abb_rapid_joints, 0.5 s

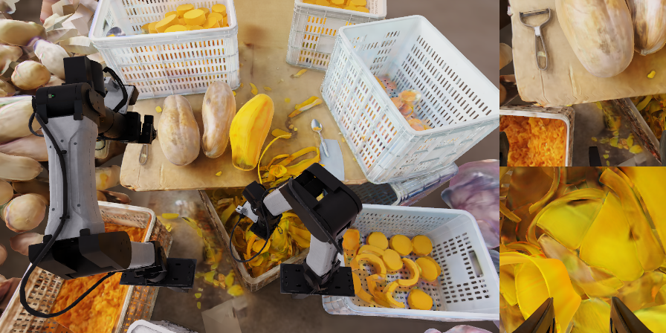R joints 41 102 32 -16 -2 -18, 166 -78 296, 1 5 -100, 86 -51 -2, 37. L joints 13 78 97 -84 7 12, 276 274 672, 44 -2 -90, -1 -100 1, 98. Camera -126 -32 1214, 51 1 -86, 5 -100 1
T_ROB_R: MoveAbsJ [41.3,102.4,31.5,-16.4,-1.8,-17.8], vmax, fine, tool0;
T_ROB_R: g_MoveTo 37.1;
T_ROB_L: MoveAbsJ [13.3,77.8,97.4,-84.1,7.1,12.3], vmax, fine, tool0;
T_ROB_L: g_MoveTo 98.2;

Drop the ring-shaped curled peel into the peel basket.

T_ROB_R: MoveAbsJ [41.4,104.0,32.0,-15.2,-1.4,-17.8], vmax, fine, tool0;
T_ROB_R: g_MoveTo 37.7;
